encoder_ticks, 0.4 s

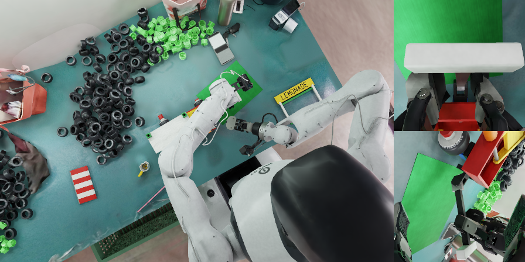R joints -15 -40 -40 -124 -117 0 44, 292 -51 111, 56 56 -62, 36 51 78, 110. L joints 13 -91 7 -61 23 -23 -59, 401 -87 93, -1 -21 -98, -100 -3 2, 25. Camera 296 130 1265, 4 -2 -100, -48 -88 0
1882,1588,1593,632,713,2047,2551,110,2197,1013,2129,1354,2307,1787,1378,25

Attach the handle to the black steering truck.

1882,1588,1593,632,713,2047,2551,110,2194,1025,2129,1331,2306,1796,1371,0
